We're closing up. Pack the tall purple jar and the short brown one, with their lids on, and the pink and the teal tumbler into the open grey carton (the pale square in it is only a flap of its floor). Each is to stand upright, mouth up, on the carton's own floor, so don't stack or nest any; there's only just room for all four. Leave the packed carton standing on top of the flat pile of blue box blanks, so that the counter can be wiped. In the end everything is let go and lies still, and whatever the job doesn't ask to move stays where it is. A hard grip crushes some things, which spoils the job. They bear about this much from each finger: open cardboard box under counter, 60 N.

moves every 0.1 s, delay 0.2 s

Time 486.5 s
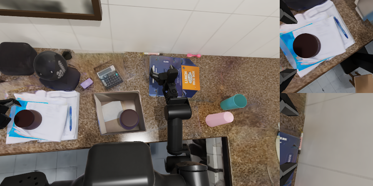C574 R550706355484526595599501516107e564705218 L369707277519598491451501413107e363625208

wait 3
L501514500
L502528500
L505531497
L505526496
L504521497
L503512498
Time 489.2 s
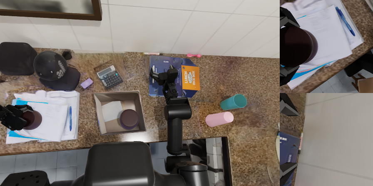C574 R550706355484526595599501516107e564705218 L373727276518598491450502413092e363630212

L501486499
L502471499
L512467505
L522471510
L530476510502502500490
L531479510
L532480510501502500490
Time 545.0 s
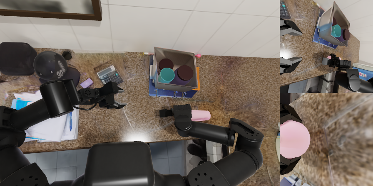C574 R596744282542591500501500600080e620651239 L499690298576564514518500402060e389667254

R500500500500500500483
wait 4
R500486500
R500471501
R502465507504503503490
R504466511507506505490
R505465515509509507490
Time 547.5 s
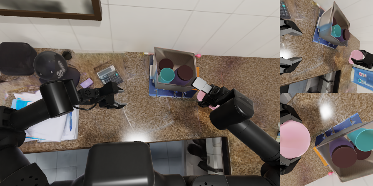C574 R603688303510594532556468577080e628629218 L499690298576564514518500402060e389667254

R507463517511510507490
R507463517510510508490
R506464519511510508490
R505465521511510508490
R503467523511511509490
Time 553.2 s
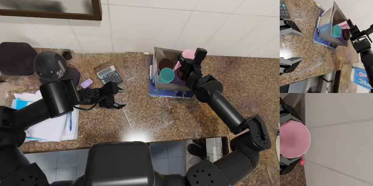C574 R591699367515547587599500483080e618651242 L499690298576564514518500402060e389667254

R499505499501500500514
R499503499500500500513
R499502499500500500510
hold
hold
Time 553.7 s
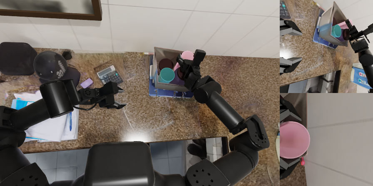C574 R591701367515546588599500483090e618652242 L499690298576564514518500402060e389667254

hold
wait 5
R499493488
R497487476
R499483471
R500481472
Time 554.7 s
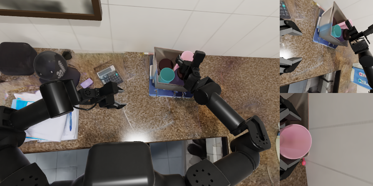C574 R590699363515546587599500483092e619650240 L499690298576564514518500402060e389667254

R504477475500500500508
R506474477500500500508
R508471479501500500513
R508469481501500500509
R506480490501500500505
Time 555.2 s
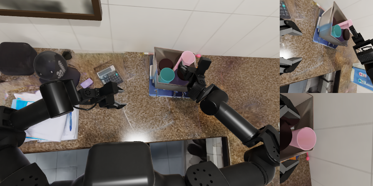C574 R590690350515547587599501483099e625642230 L499690298576564514518500402060e389667254

R503490498
R501498500
R501498500
R501498501
R501498501
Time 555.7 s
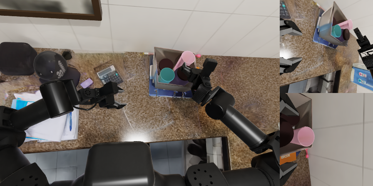C574 R591684346515546587599501483106e627637225 L499690298576564514518500402060e389667254

hold
hold
hold
hold
hold
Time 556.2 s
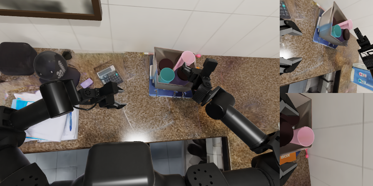C574 R591683346514546588599501483106e627637225 L499690298576564514518500402060e389667254

hold
hold
hold
hold
hold
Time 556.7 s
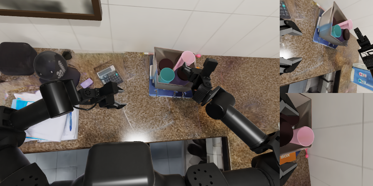C574 R591683346514546588599501483106e627637225 L499690298576564514518500402060e389667254

done
